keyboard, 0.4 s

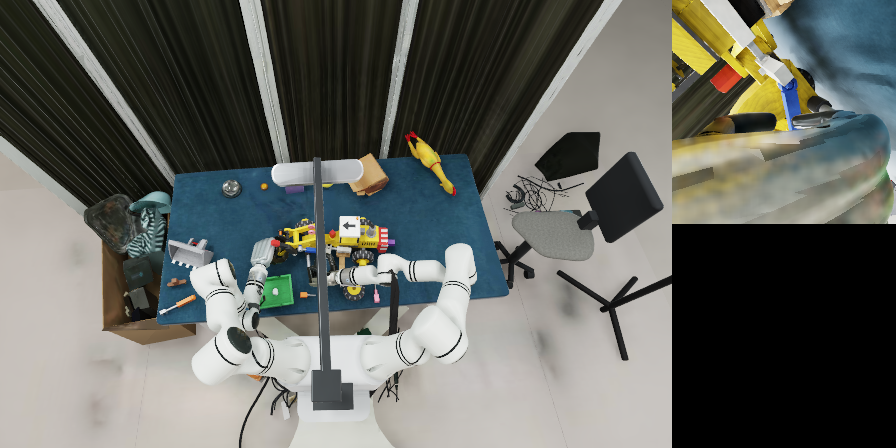R -64 1274 523, -22 25 94, -61 72 -33, 14, tips -5 93 116, -20 108 145, -18 82 83, -33 77 73, -53 77 67. L -178 1301 556, 72 63 31, -27 -16 95, 8, tips -6 99 127, 14 108 156, 19 77 104, 39 77 99, 54 76 80. Camera 1356, 0 89 45, 100 0 0

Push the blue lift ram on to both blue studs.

R> a7 r12 k7 e1 j6 x8 thumb 0 0 -1 index 0 -2 -1 L> x8
